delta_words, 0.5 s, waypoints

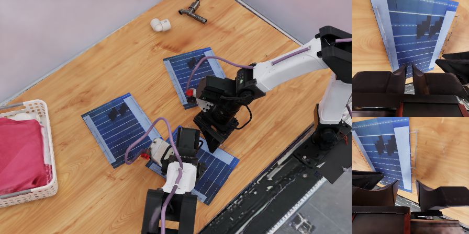R 114 1158 640, -38 92 -12, 55 33 76, 52. L 49 1166 538, 0 90 43, 53 -36 77, 16. Camera 1186, 0 85 53, 100 0 0

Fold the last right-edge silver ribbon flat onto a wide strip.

R left 6 up 7 near 7 ccw 1 tipleft 1 close 1 L left 1 down 10 near 3 tipnear 1 close 1
